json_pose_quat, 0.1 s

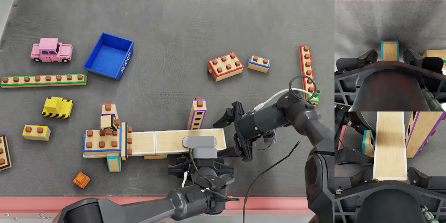R 324 -192 38, -2 63 -78, 100 3 0, 63. L 270 -123 21, 60 -1 -80, 2 100 1, 48. Camera -6 -4 840, 46 -5 -88, -4 -100 3
{"right": {"position": [0.324, -0.192, 0.038], "rotation": [0.242, -0.657, -0.675, -0.232], "gripper": 0.063}, "left": {"position": [0.270, -0.123, 0.021], "rotation": [0.317, 0.013, 0.948, 0.001], "gripper": 0.048}}

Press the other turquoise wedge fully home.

{"right": {"gripper": 0.023}, "left": {"position": [0.270, -0.122, 0.021], "rotation": [0.317, 0.013, 0.948, 0.002]}}
